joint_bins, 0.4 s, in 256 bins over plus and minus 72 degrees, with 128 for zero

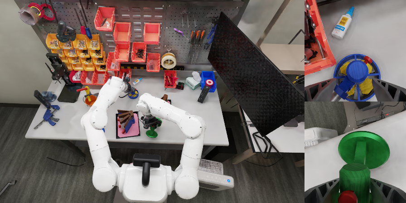R joints 39 -83 -30 -84 39 -12 87, 372 -14 116, -9 -17 -98, 29 94 -19, 34. L joints 148 69 -119 -54 -132 40 -13, 696 200 118, 53 -19 -83, -33 -94 0, 41. Camera -113 -34 1198, 54 3 -84, 7 -100 1

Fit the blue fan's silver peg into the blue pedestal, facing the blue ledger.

128 128 128 128 128 128 128 0 128 128 128 128 128 128 128 135
